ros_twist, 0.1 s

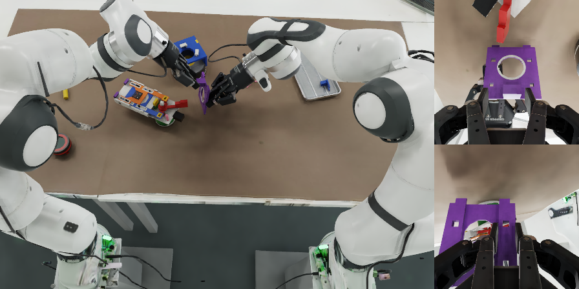R 443 37 92, -36 76 -54, -93 -27 24, 25. L 477 83 158, -6 -59 -80, 93 25 -25, 52. Camera -181 9 1031, 44 0 -90, 3 -100 2

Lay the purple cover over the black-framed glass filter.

right_twist: {linear: {x: 0.000, y: 0.000, z: 0.000}, angular: {x: 0.00, y: 0.00, z: 0.00}}
right_gripper: {position: 0.000}
left_twist: {linear: {x: 0.002, y: -0.010, z: -0.018}, angular: {x: 0.00, y: 0.00, z: 0.00}}
left_gripper: {position: 0.051}
